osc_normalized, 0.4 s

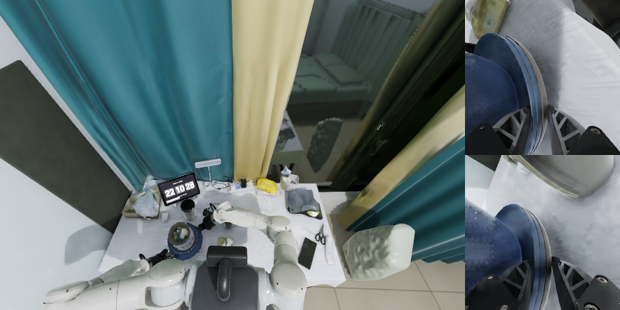R 315 209 51, -22 73 -65, 55 -46 -70, 20. L 175 331 53, 46 -48 -74, -58 47 -67, 15. Camera -79 -28 1219, 66 3 -75, 3 -100 -1

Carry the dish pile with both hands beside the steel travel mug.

[-0.003, 0.010, -0.039, 0.000, 0.000, 0.000, 1.00, -0.008, 0.006, -0.041, 0.000, 0.000, 0.000, 1.00]
